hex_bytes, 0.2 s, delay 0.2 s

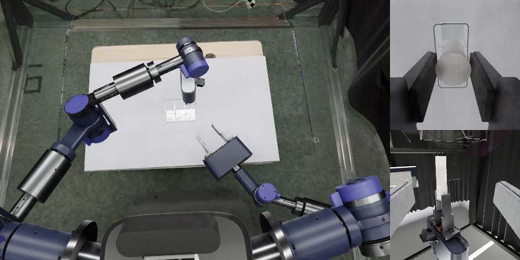R 32 1204 422, -60 4 80, -80 -1 -60, 66. L -32 1144 554, 0 100 0, 5 0 -100, 26. Camera 1360, -1 94 34, 100 1 0

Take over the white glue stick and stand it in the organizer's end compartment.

8008008008008008004667F17E88977F87FE805C94
